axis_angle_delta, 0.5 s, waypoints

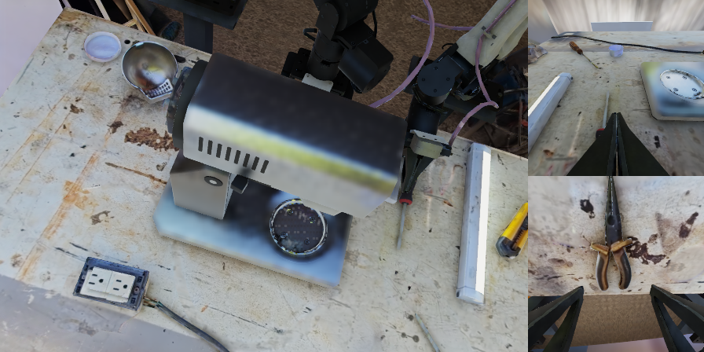R 192 13 64, -2 0 -100, 3 -100 0, 85. L 312 230 73, 91 9 -40, 10 -100 -1, 0. Camera 719 -1 761, -43 -2 -90, -32 94 13

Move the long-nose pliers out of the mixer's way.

right position: 0.3 0.4 -4.8; rotation: 0.54 -0.83 -0.12 0.6; gripper: 8.6
left position: -0.1 0.3 0.6; rotation: -0.46 -0.74 0.50 2.2
